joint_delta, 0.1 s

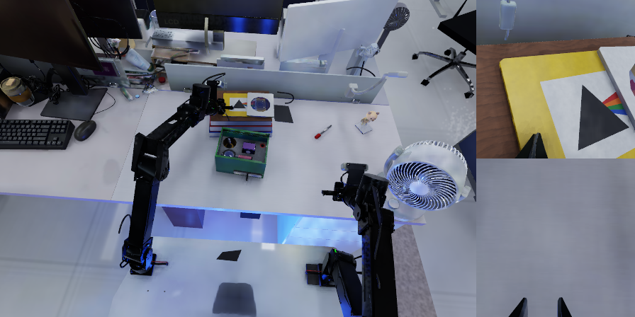R joints -14 42 37 -38 -10 -8, 252 -331 156, 70 -1 -71, -1 -100 0, 20. L joints -15 133 111 -11 13 -12, 614 89 120, 70 -45 -56, -32 -89 32, 0. Camera -137 9 932, 52 1 -85, 5 -100 2

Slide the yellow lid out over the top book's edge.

R500500500500500500499 L520491472543496513500
